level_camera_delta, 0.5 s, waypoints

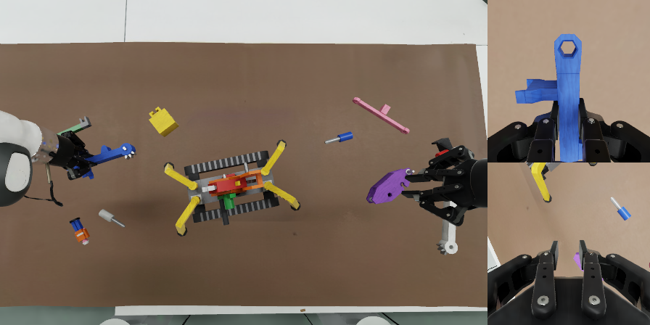R 329 485 9, -33 95 -2, 40 16 90, 31. L -444 725 89, 6 100 -7, -29 9 95, 21. Camera 748, 0 99 11, 100 0 0

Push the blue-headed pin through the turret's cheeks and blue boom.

R500500500500500500499 L499455500500500500479
